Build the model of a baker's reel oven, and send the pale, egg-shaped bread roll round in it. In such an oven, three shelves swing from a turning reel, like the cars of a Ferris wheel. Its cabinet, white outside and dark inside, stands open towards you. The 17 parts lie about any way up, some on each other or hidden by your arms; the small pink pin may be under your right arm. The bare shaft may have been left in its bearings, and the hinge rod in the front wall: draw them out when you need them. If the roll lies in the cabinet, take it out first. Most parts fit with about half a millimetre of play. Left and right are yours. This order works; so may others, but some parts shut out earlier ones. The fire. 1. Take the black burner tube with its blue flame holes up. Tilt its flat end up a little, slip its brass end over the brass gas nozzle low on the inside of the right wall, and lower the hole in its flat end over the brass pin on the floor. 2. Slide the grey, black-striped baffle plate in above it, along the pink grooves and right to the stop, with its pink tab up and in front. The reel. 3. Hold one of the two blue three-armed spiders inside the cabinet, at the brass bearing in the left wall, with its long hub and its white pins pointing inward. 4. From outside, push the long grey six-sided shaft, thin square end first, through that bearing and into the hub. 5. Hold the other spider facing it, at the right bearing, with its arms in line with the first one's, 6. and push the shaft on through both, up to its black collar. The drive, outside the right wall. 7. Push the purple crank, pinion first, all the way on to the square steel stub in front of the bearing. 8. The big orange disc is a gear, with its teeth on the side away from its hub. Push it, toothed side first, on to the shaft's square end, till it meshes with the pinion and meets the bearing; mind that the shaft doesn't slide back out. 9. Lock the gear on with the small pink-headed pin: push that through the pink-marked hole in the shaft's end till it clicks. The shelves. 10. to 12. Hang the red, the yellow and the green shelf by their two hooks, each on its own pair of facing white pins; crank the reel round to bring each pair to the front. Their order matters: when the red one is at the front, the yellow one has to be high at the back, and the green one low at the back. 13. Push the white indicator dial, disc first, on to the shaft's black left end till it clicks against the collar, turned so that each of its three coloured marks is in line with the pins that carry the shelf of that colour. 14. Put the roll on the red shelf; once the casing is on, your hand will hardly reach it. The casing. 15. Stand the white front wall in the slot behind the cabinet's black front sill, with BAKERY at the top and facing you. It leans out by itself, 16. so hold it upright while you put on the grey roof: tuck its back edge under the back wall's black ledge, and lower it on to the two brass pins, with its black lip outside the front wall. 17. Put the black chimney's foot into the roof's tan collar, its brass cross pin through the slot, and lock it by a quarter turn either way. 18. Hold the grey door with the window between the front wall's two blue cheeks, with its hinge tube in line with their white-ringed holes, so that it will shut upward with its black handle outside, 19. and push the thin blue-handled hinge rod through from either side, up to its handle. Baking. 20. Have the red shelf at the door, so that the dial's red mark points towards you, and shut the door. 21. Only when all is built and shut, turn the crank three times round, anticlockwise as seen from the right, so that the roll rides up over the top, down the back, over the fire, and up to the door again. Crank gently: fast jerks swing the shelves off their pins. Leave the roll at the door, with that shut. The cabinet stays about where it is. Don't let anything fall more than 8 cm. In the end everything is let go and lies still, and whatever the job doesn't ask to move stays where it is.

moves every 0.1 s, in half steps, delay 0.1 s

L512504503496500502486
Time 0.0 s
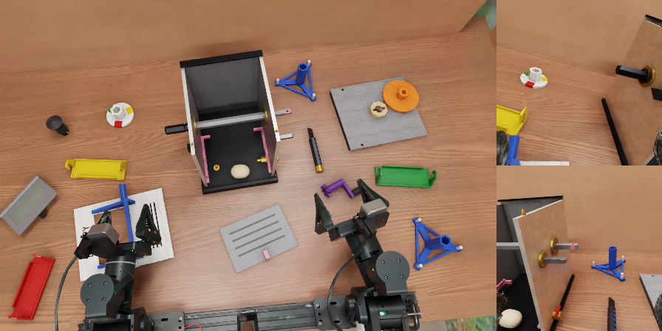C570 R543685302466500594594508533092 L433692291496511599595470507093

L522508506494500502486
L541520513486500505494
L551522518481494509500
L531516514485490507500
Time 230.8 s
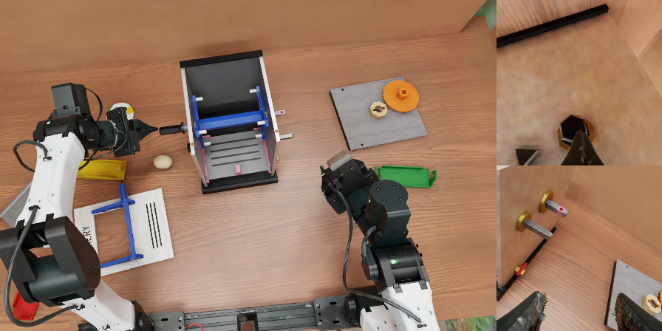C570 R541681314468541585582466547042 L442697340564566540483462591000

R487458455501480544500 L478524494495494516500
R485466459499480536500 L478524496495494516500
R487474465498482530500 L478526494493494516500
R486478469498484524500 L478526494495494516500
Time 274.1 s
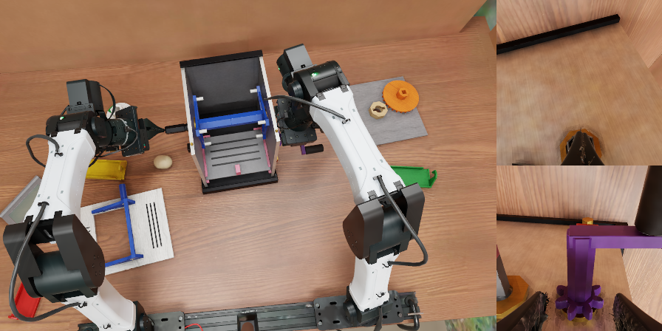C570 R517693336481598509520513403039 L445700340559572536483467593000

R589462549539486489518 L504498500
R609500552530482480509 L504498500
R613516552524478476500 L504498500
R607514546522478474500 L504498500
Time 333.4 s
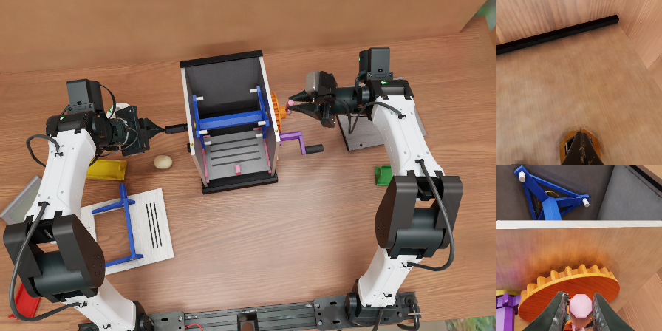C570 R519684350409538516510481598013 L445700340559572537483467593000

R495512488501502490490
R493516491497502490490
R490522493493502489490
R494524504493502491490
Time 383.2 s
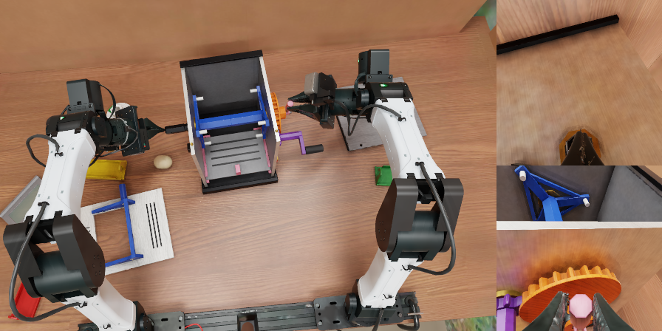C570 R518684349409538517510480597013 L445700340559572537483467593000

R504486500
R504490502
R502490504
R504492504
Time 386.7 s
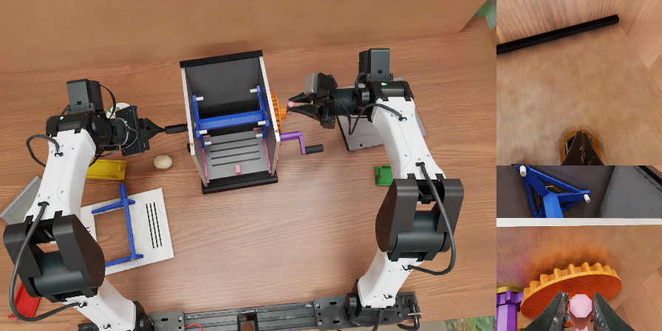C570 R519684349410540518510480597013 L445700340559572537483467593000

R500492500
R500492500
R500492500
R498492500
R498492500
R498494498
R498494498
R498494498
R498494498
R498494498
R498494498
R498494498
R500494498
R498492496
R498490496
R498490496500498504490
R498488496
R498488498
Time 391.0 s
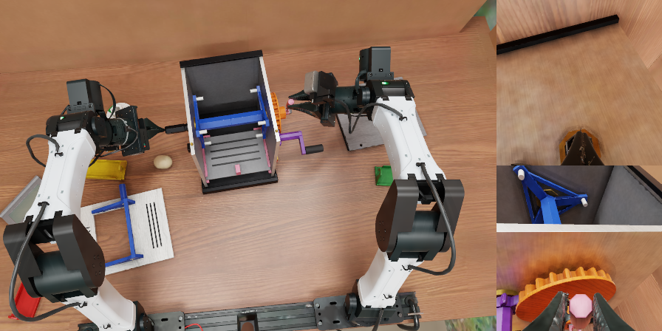C570 R519683350410539518510477597013 L445700340559572537483467593000

R498524494494500502490
R498522494494500502490
R498522494492500501490
R498520494492500501490
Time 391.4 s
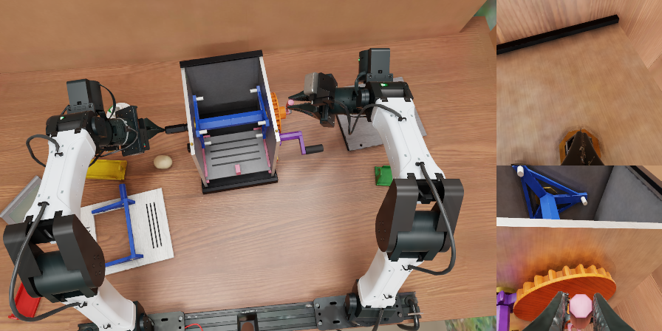C570 R519684350410539519510476597013 L445700340559572537483467593000

R499520492492500501490
R500522494492500499490
R500522494490500499490
R500522494490500499490
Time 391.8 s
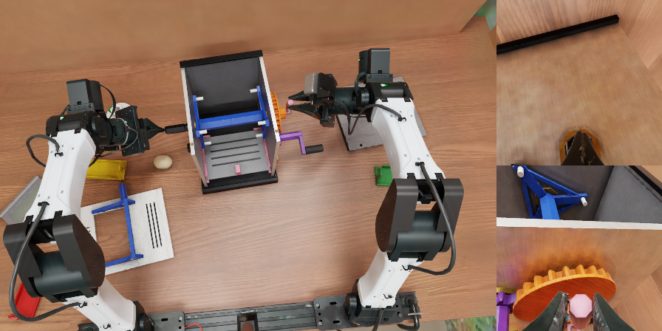C570 R519684350410538518509476597013 L445700340559572537483467593000

R500522494492500499490
R500522496492500499490
R500522494490500499490
R500522494490500499490
R500522496492500499490
R500522496492500499490
R500522494492500499490
R500522494490500499490
R500522494490500499490
R500522494492500499490
R500522496492500499490
R500522494490500499490
R500522494490500499490
R500522496492500499490
R500522496492500499490
R500522494492500499490
R500522494490500499490
R500522494490500499490
R500522494492500499490
R500522496492500499490
R500522494490500499490
R500522494490500499490
R500522496492500499490
R500522496492500499490
R500522494490500497490
R501524492488502497490
R503514492490502497490
R503508490490502497490
R503496490492502497490
R503486492494502498490
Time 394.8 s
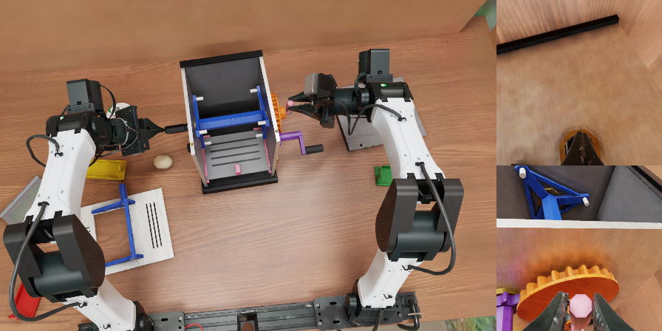C570 R519684349409539518509478597013 L445700340559572537483467593000

R503476492
R504468494
R504462496
R504462498
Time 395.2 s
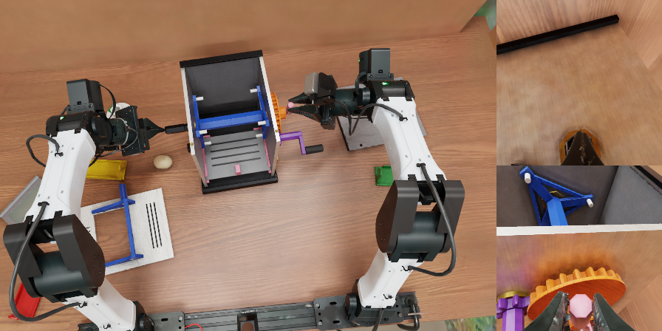C570 R519683348410539516509482598013 L445700340559572537483467593000

R504470498
R504478498
R504484498
R504486500
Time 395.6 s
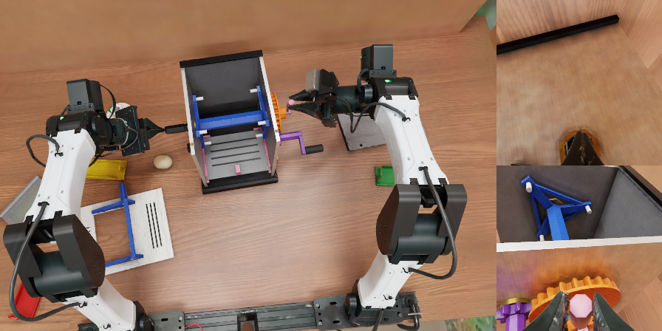C570 R519680348410539516509481598013 L445700340559572537483467593000

R504484502
R504484502504500498490
R504488502
R504490502
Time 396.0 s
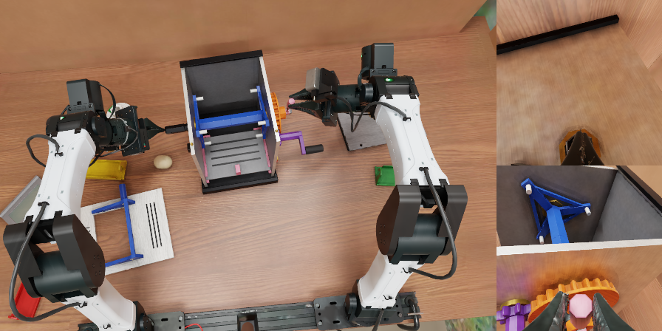C570 R519679348410539517509480598013 L445700340559572537483467593000

R504492500
R504494500
R504494500
R504494500
R504494500
R504494500
R504494500
R504494502
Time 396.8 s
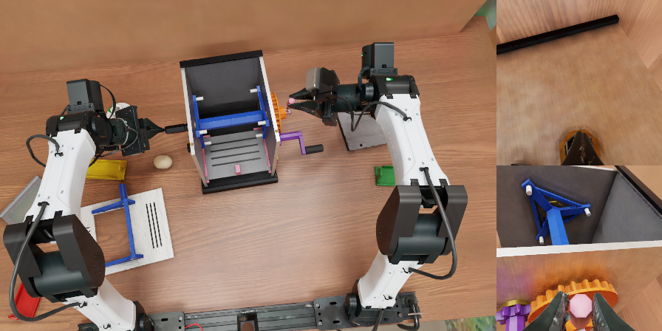C570 R519678348410539517509480598013 L445700340559572537483467593000

R504496502
hold
hold
hold
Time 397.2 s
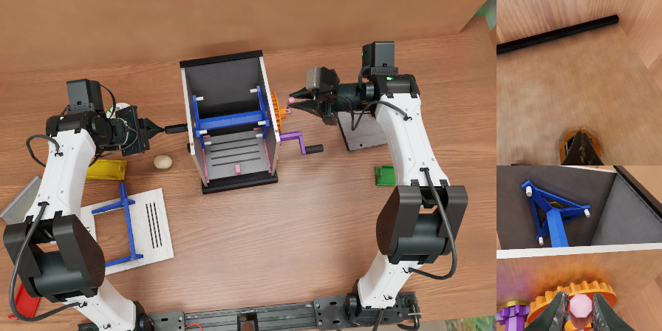C570 R519678348410539517509479597013 L445700340559572537483467593000

R502508500
R502516502498502498490
R500528502
R500536502
R500538498492502499490
R500542496490502499490
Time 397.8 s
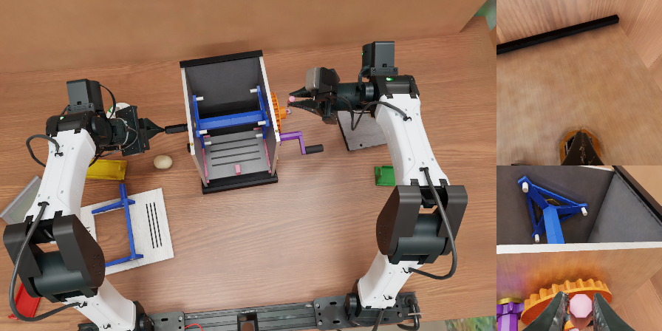C570 R519678349410540518509477597013 L445700340559572537483467593000

R500540498490500501490
R500538498490502501490
R500538498490502501490
R500540498488502501490
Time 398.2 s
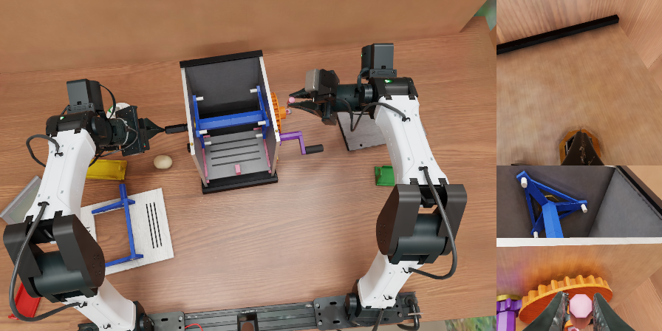C570 R519680349410540518509476597013 L445700340559572537483467593000

R500536496486500501490
R500534496488500501490
R500528498490500501490
R500522498492500501490
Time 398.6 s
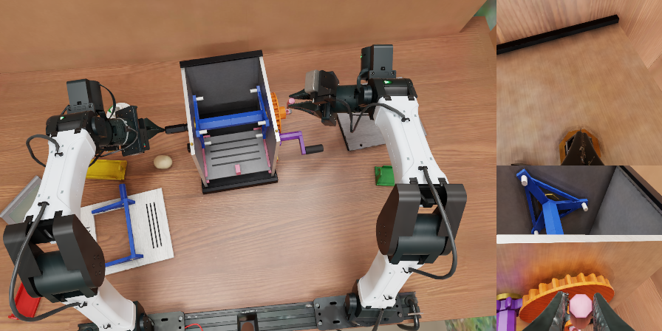C570 R519680349410540518509476597013 L445700340559572537483467593000

R500522500492500501490
R500522500492500501490
R500522498492500501490
R500522498492500501490
R500522498492500501490
R500522498492500501490
R498522498492500501490
R498522498492500501490
R500522498492500501490
R500522498492500501490
R500522498492500501490
R500522500492500501490
R500522498492500501490
R500520498492500501490
R498518498492500501490
R498518498492500501490
R500518498494500502490
R500518498494500502490
R500518498494500502490
R498518498494500502490
R498518498494500502490
R498516498494500502490
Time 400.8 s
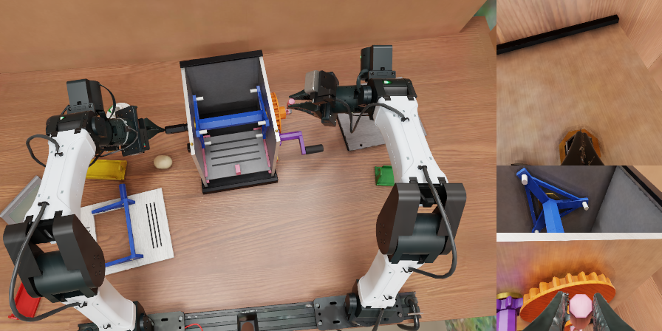C570 R519681349410540518509477597013 L445700340559572537483467593000

R500516500494500502490
R500516500494500502490
R500516500
R498516500
R498516500
R500514500
R500512498
R500510498
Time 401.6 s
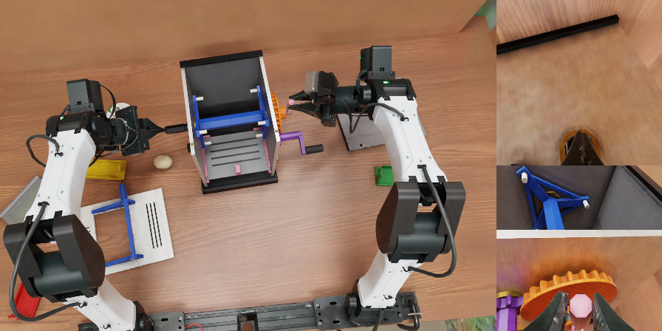C570 R519682349410540518509478597013 L445700340559572537483467593000

R500510498
R498510498
R498510498
R498510498
R500510498
R500510498
R498510498
R498510498
R500510498
R500510498
R500510498
R498510498
R498510498
R498510498
R500510498
R500512498
R498514498494500502490
R498516498494500502490
R498518500494500502490
R498516500494500504490
R498516500494500504490
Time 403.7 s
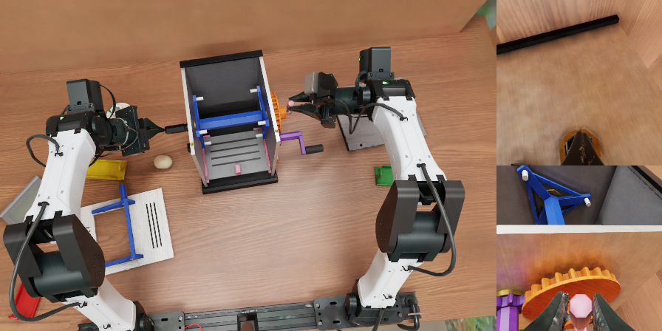C570 R519683349410540517509479597013 L445700340559572537483467593000

R498512500494500502490
R500508500
R500506500
R500504502
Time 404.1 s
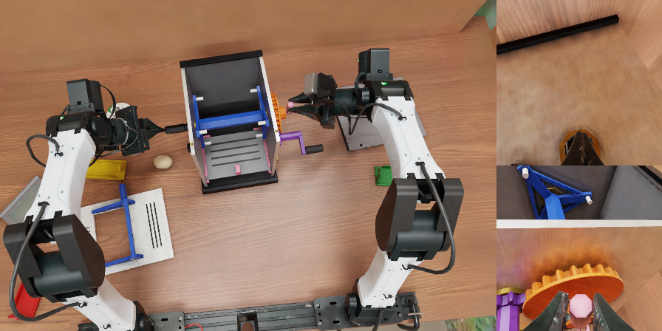C570 R519684349410540516509480598013 L445700340559572537483467593000

R498504502
R500504502
R500504500
R500504502
R500504502
R500504502
R500504502
R500504502
R500504502
R500504502
R500504502
R500504502
R500504502
R500504502
R502504502
R500504502
R500504502
R500504502
R502504502
R500504500
R500504502
R502504502
R502506502
R502506504502502498490
R502506506
R502508504
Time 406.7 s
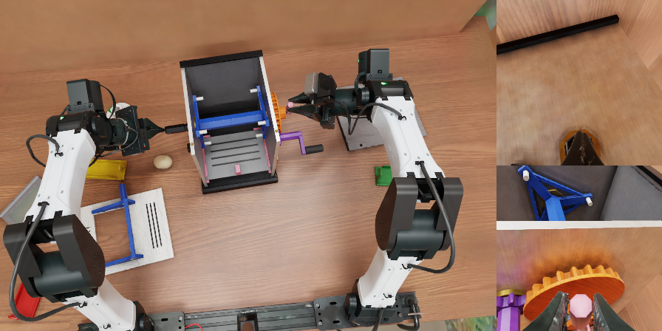C570 R519684349409539516509481598013 L445700340559572537483467593000

R502510502
R502510502
R502510502
R502510502
R502510502
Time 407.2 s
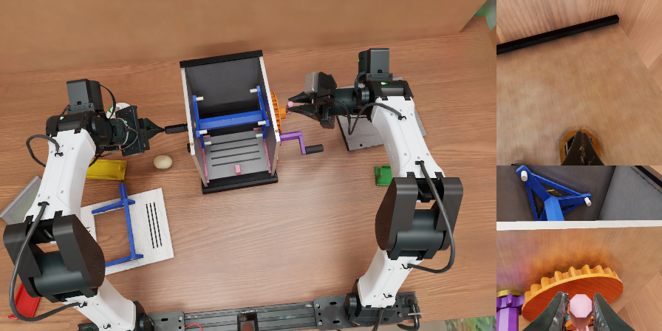C570 R519684349409539516510481598013 L445700340559572537483467593000

R502510500
R502510498
R500510498
R500510498
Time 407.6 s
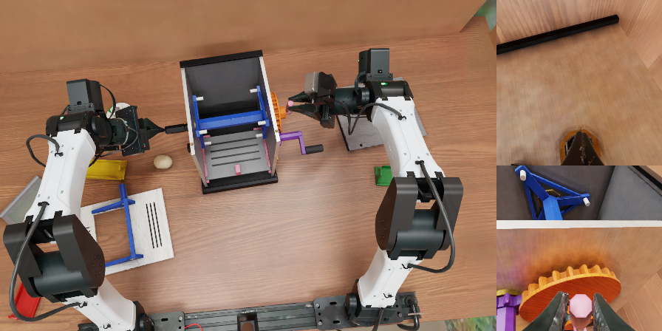C570 R519684349409538517510480598013 L445700340559572537483467593000

R500510498
R500510498
R504510500
R508510501
R510510501
R510510501498502496490
R508508501
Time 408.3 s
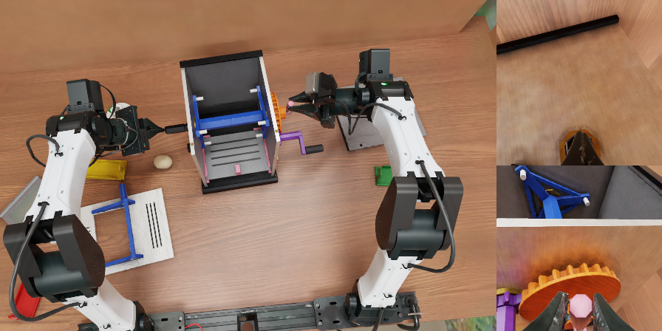C570 R519685350409538517510480598013 L445700340559572537483467593000

R506502500
R508502501
R510502501500504498490
R508500501
R508500499
R506498498
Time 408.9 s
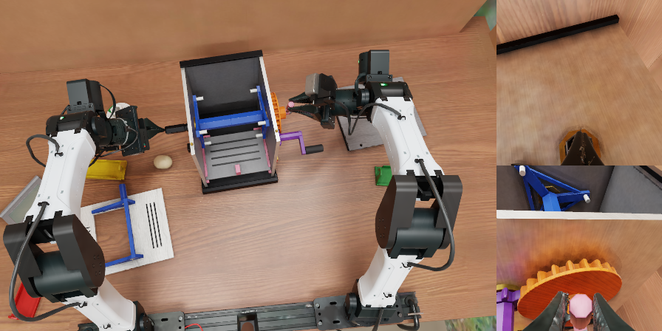C570 R519686350409538517510480598013 L445700340559572537483467593000

R502498496498502496490
R498498496500500496490
R496496496
R498496498
R500498498
R500496498
R500496498
R500496498
R500496498
R500496498
R500496498
R500496498
R500494498
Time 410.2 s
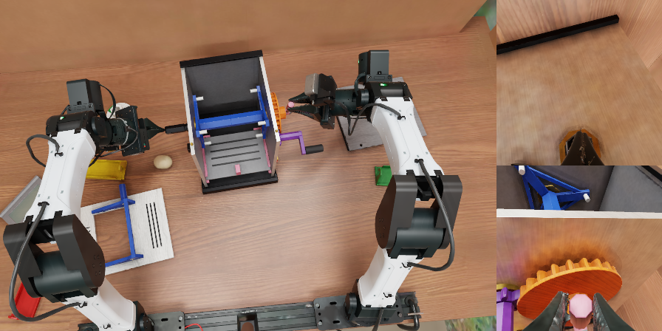C570 R519686350409538517510480598013 L445700340559572537483467593000

R500494498
R500494498
R500492498
R500492498
R500492498
R500492498
R500492498
R500492498
R500492498
R500492498
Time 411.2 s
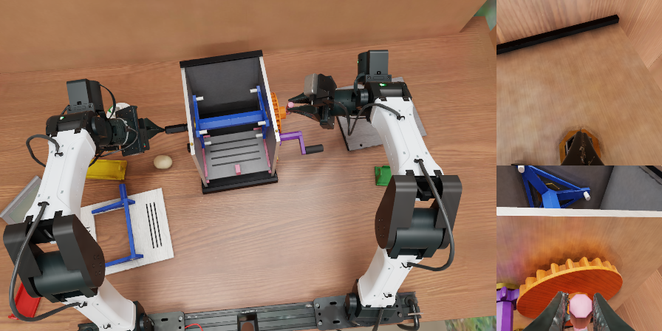C570 R519686350410539517510480597013 L445700340559572537483467593000

R502492498
R502494498
R502492498
R502494498
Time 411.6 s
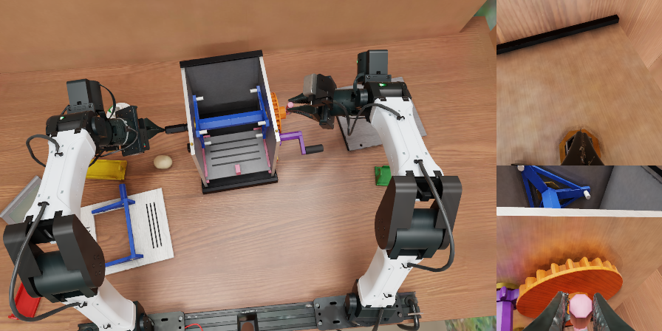C570 R519686350410540517510480597013 L445700340559572537483467593000

R502494498
R500496498
R502496498
R502500500
R502504500
R502508500
R502512500
R502516500
R502518500
R502522500498500500490
R502526502
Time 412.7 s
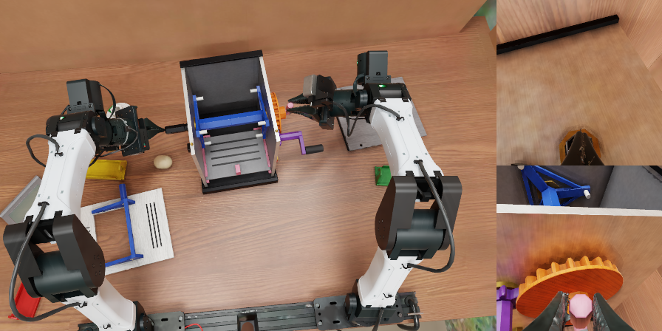C570 R519687350410540518510479597013 L445700340559572536483467593000

R504532502
R504538504
R504542504494500498490
R504548506494502498490
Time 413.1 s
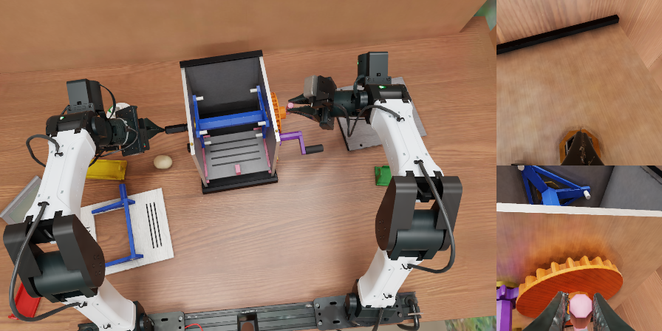C570 R519687350410539518510478597013 L445700340559572536483467593000

R504552506492502495490
R504558506492502495490
R503558508492502493490
R503558508492502493490
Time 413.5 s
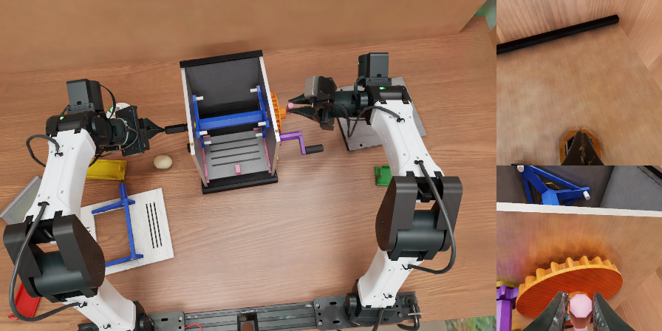C570 R519687350409538518510478597013 L445700340559572537483467593000

R502552506492502493490
R502546506492500495490
R500538506492500495490
R500530506494500498490
R500526506
R498522506
R498522506
R498522506
R498522506
R498522506
R498522506
R498522506
R498522506
R498522506
R505520510494502498490
R511520515492502495490
R510512507494502496490
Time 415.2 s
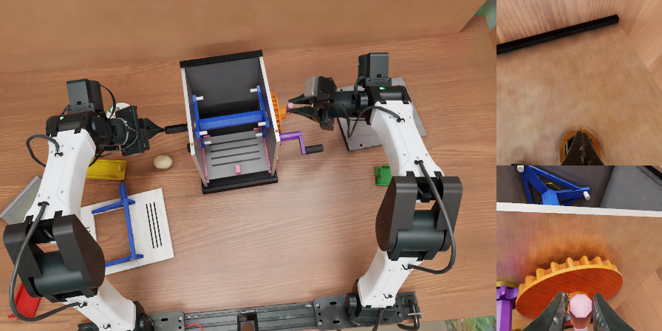C570 R519687350409538518510478597013 L445700340559572537483467593000

R506504496500502496490
R500506494
R497510492498502496490
R496520494494500496490
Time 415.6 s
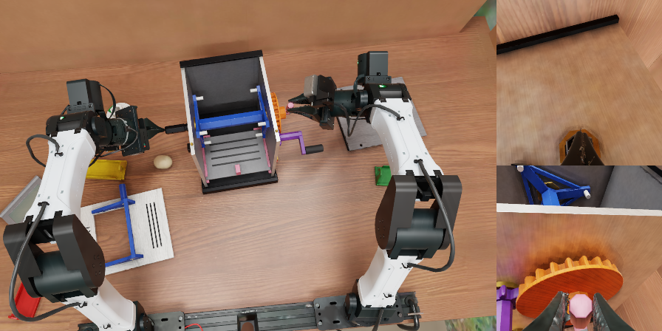C570 R519687350410539518510479597013 L445700340559572537483467593000

R496526496492500497490
R500522506492502501490
R501520512492502503490
R501520510492500503490
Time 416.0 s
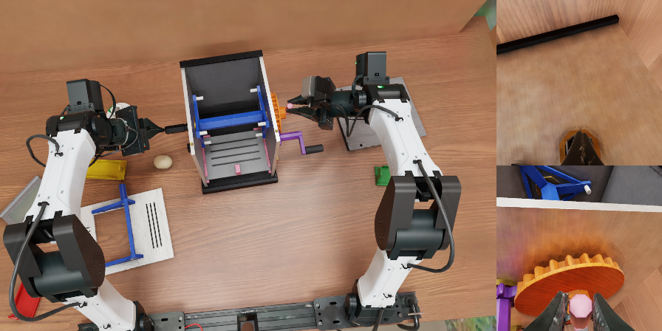C570 R519688350411541518510478597013 L445700340559572537483467593000

R507518513494500504490
R513510513
R509510509
R504508500502500502490
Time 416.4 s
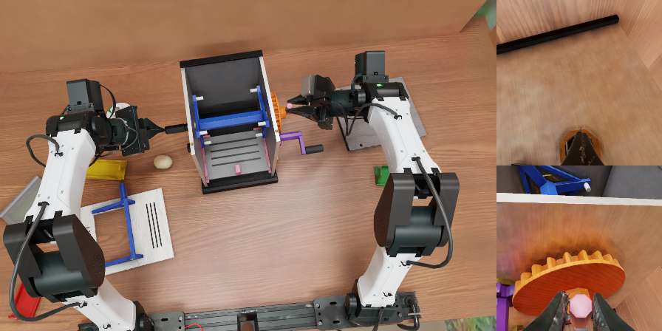C570 R518689350411542517510481598013 L445700340559572537483467593000

R502506498
R502508498
R504506498
R504506498
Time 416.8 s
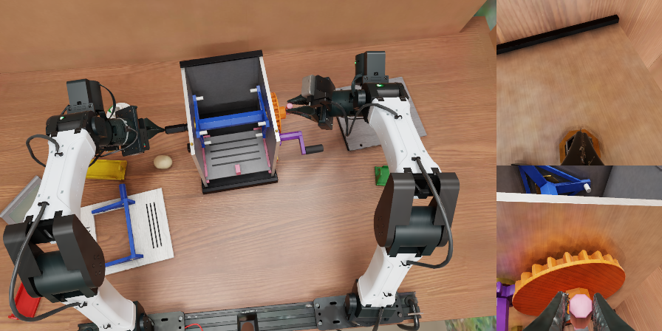C570 R519689350410541517510480598013 L445700340559572537483467593000

R506506498
R506506498
R506506498
R504506498
R504506498
R504506498
R506506498
R506506498
R504506498
R502506498
R502504498
R502500496
R504504498
R504510498
R504516500
R504522500
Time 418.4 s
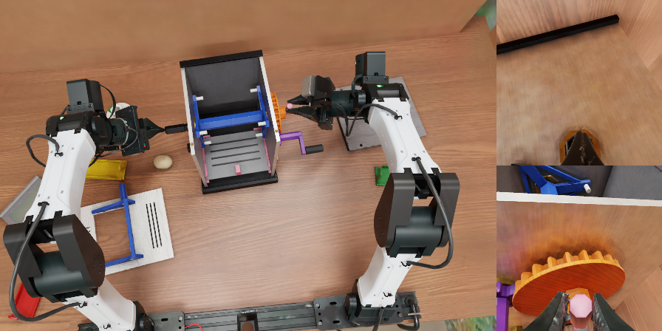C570 R519689350410540517510480597013 L445700340559572537483467593000

R504526500
R506532502
R506538504496502496490
R506544504494502496490
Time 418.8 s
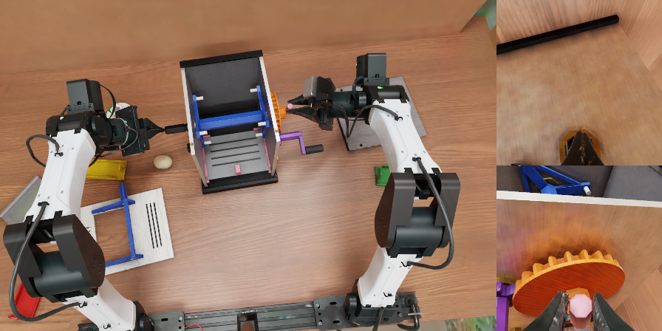C570 R519689350409539517510479597013 L445700340559572537483467593000

R506546506494502496490
R506548506494502496490
R506548506492502493490
R506546506492504493490
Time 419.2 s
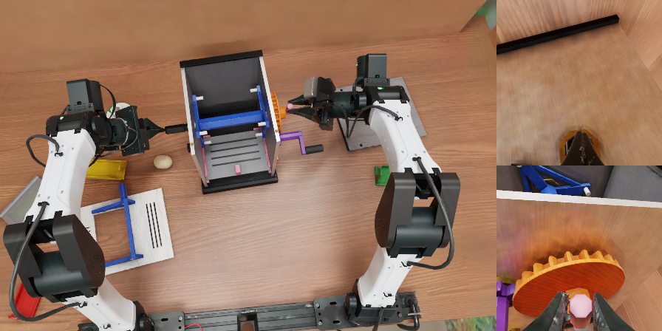C570 R519689350409538517510479597013 L445700340559572537483467593000

R506542506494504494490
R506540504494502494490
R504532504494502494490
R504524504494502496490
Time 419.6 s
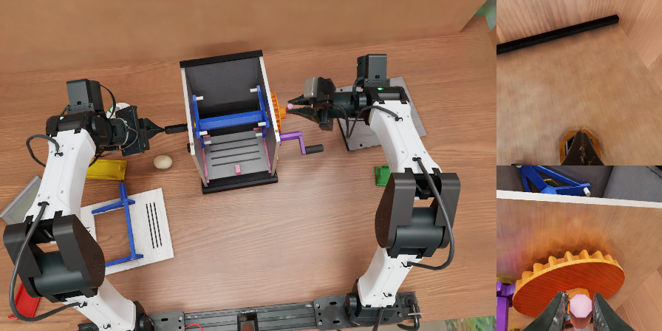C570 R519689350409538518510478597013 L445700340559572537483467593000

R502516502494502496490
R502510502
R502506504498500498490
R500502504
hold
R502502504
R502502504
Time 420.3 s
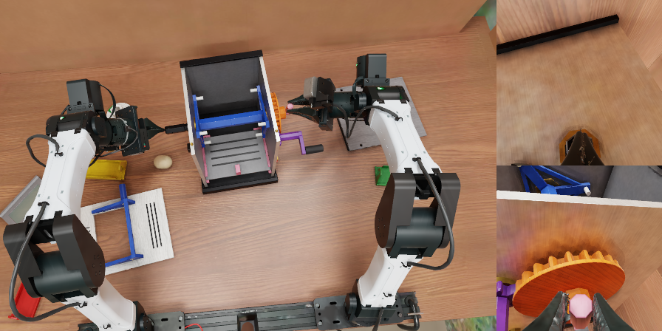C570 R519689350409538517510479597013 L445700340559572537483467593000

R502502504
R502502504
R502502504
R502502504
R502502504
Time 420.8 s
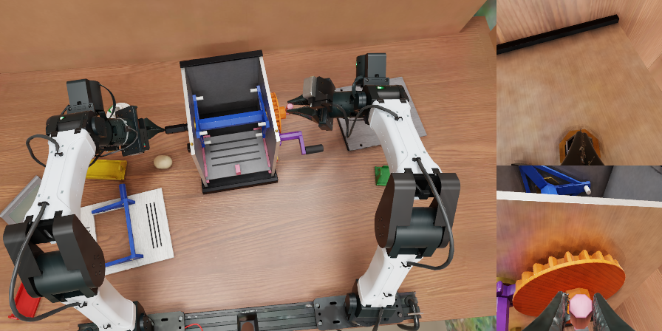C570 R519689350410539517510479597013 L445700340559572537483467593000

R502504502
R500504502
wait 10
R500504500498500500522 L496498498
R500504500498500500522 L492498497502500498500
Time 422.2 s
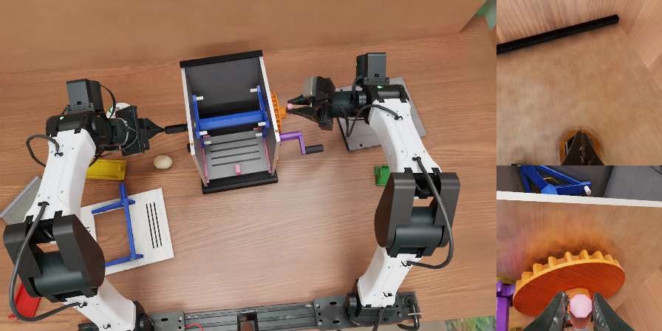C570 R519689350410539517510479597015 L445700340559572537483467593000

R500500500500500500516 L476498494506502500500
R498480498 L463498491510502501500
R496470494506498504500 L443502486510502507533
R494468494506498506500 L421510480507500515533
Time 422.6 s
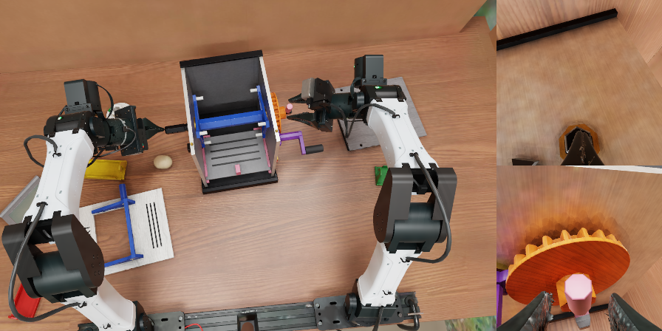C570 R519693351411542517510482598033 L445698340562570537484465592008

R501466492506498506500 L404520473500498528517
R505462490506498506500 L386528472495494540500
R517456489508496507500 L378532471488494551500
R531448490510498507500 L370534474486496559500
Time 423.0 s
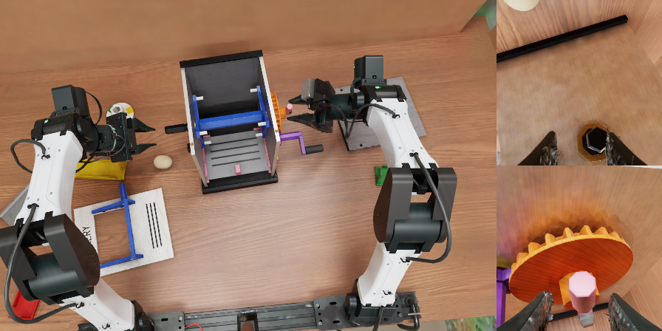C570 R520694350411543516510485598033 L439699335562572533488467594033

R554444498516500501500 L361540476481496565500
R568448499516500497500 L358552472477496569500
R578460502519500487500 L360560470473496566500
R582474504522500480500 L364558466473496564500
